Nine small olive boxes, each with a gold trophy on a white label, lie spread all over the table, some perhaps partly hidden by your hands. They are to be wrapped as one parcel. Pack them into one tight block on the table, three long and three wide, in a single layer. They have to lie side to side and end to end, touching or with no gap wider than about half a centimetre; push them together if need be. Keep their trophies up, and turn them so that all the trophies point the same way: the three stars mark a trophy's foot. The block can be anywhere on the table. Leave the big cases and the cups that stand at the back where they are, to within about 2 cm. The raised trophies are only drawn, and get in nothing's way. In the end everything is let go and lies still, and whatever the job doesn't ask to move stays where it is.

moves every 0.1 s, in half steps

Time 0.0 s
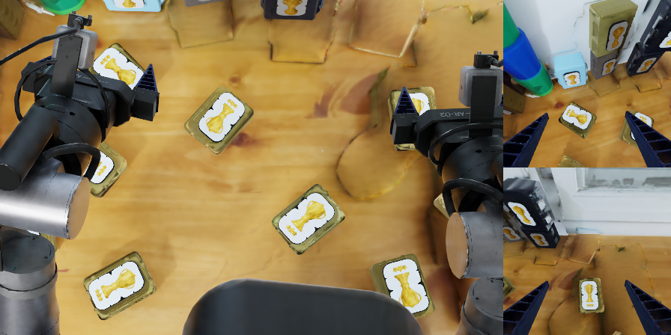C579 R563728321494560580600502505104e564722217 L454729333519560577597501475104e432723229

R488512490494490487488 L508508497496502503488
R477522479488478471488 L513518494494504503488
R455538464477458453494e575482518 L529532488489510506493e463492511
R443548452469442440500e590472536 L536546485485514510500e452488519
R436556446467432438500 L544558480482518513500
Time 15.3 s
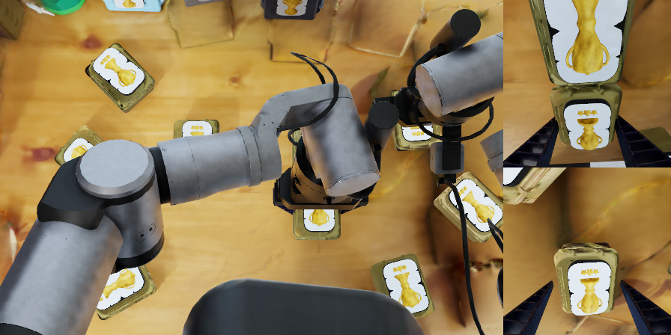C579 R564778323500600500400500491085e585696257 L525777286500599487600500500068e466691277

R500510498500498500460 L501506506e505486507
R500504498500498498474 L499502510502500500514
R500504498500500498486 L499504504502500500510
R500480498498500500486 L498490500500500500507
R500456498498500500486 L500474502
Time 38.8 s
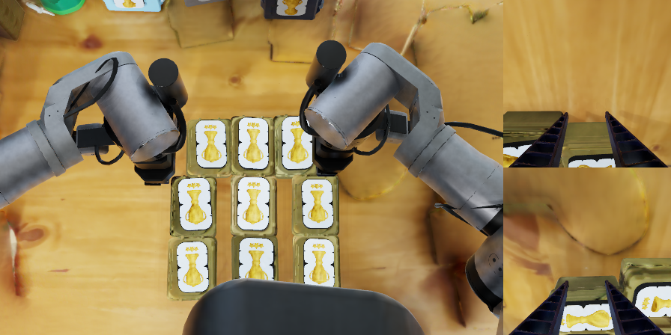C579 R527779311500600500499500400050e575694264 L466779307499600500500500600051e413694270

R526500500 L473502397e439518438
R550500499 L493502394e457524439
R561500463 L515500423
R554498426 L523498460
R528500399e567526430 L534498485
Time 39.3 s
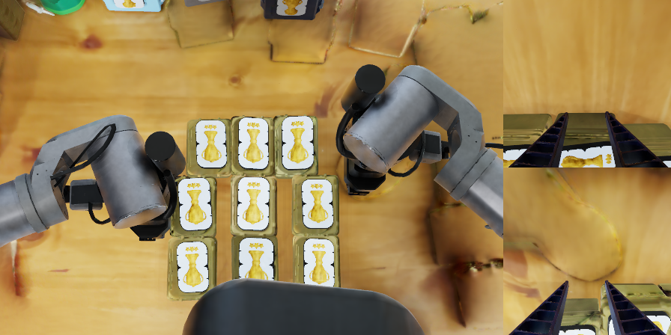C579 R539779302501600500498500400050e586695257 L467779289500600500501500600051e406698261

R503498393e547530431 L537500493
R479498424 L538500501
R474498459 L538500501
R466498485 L522500499
R461500493 L506500499
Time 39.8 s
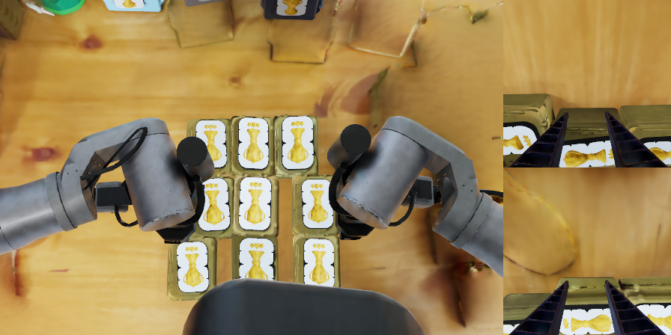C579 R533779288500600500498500400050e589700249 L475779288500600500501500600051e411700263

R460498502 L472502500
R462498501 L448502501
R478500501 L440500462
R494500501 L450500420
R526500500 L475502392e454510432
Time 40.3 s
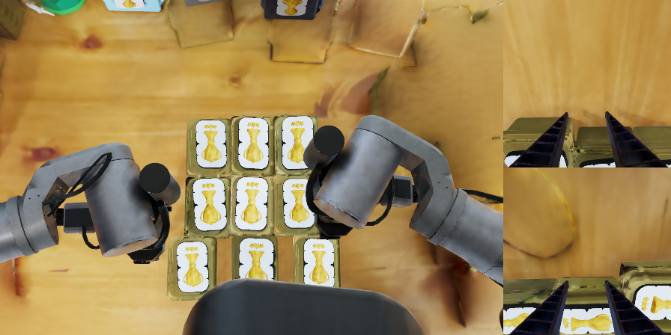C579 R528779288500600500499500400050e586701251 L463779279499600501501499600051e402698256

R551498501 L492500388e472520433
R557498462 L515498421
R548498423 L524500454
R522500398 L534500483
R503500395e529516431 L537500493
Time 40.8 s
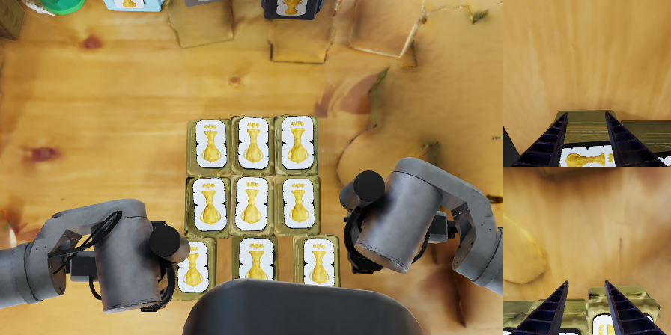C579 R538779274500600501498501400050e596700241 L468779265500600500501500600051e402703249

R483500424e506520457 L538500501
R474498457 L536500501
R464498487 L520500499
R461500495 L506500501e500490516
R460500502 L483492506e480474517
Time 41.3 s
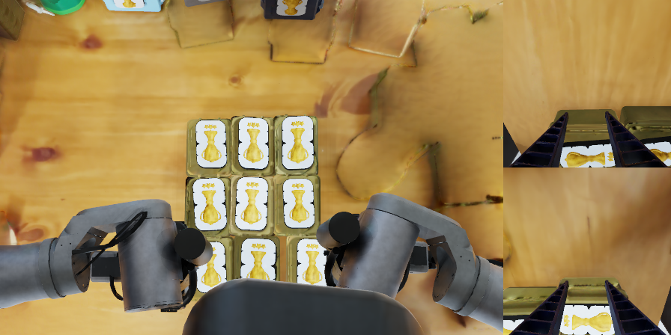C579 R530779266500600500498500400050e594704237 L473778265500600499501501600051e407705252

R460500502 L464482517
R478500499 L467450539502500500540
R494498501 L478422560502500500540
R521490507e522478513 L488428558504500499539
R540482515e538466511 L492450544504500499520
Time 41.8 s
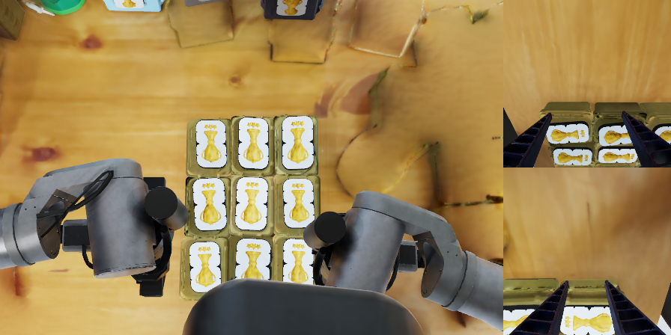C579 R529778266500600500499500400050e592704240 L467765275500600500501500600098e402696258

R550450539502500500540 L497476519500500500508e491468525
R549420558500500500540 L497492508e493472521
R537426559504500499539 L496500503
R526448545504500499519
R513476518500500500508
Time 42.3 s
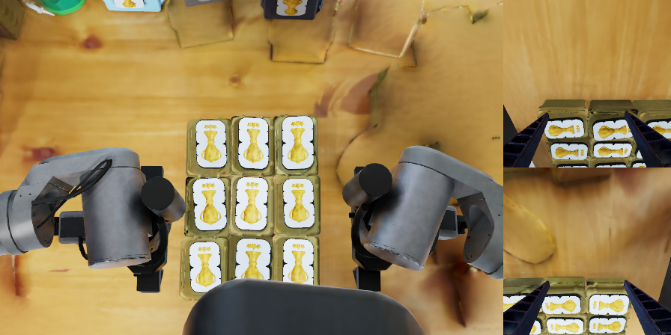C579 R538764276500600500499500400102e599694245 L467763276500600500501500600102e401692262

R505490509e506484511 Le497490505
Re505488507 Le497490505
hold
hold
hold
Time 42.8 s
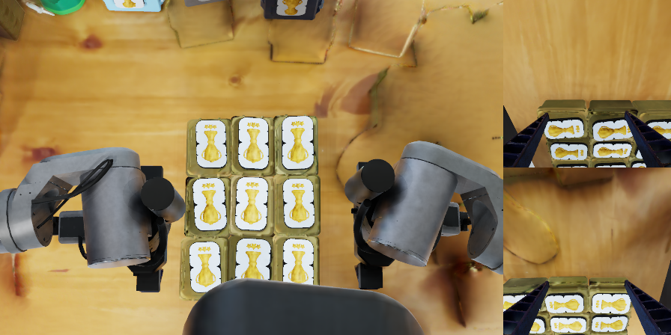C579 R538763277500600500499500400103e599693246 L467763276500600500501500600102e401691262

hold
hold
hold
hold
hold
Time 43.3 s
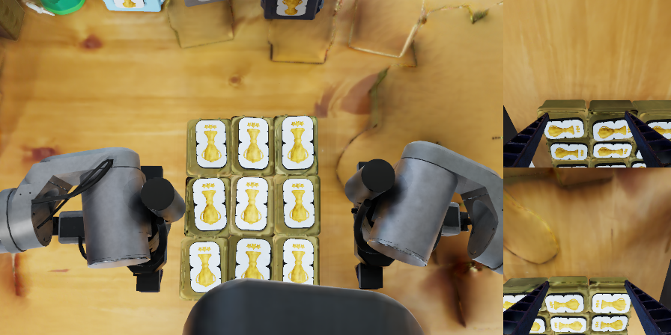C579 R539763277500600500499500400103e599693246 L467763276500600500501500600102e401691262

hold
hold
hold
hold
hold
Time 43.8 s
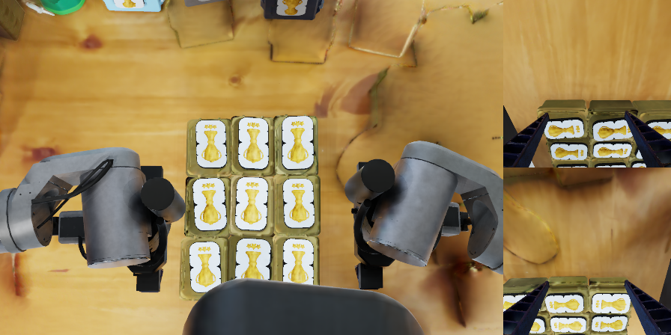C579 R539763277500600500499500400103e599693246 L467763276500600500501500600102e401691262

done
